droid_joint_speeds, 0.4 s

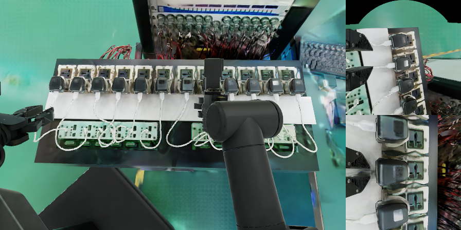R joints -55 -25 65 -87 -71 64 -21, 522 -11 28, 37 29 -88, 70 -71 6, 14. L joints 79 40 -15 -161 38 0 72, 127 272 121, 53 37 -76, 58 -81 0, 30. Camera 229 -148 724, 24 26 -94, 73 -68 0

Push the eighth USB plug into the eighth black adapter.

[0.08, -0.19, -0.09, -0.29, -0.16, 0.07, -0.14, 1.00, 0.00, 0.00, 0.00, 0.00, 0.00, 0.00, 0.00, 0.72]
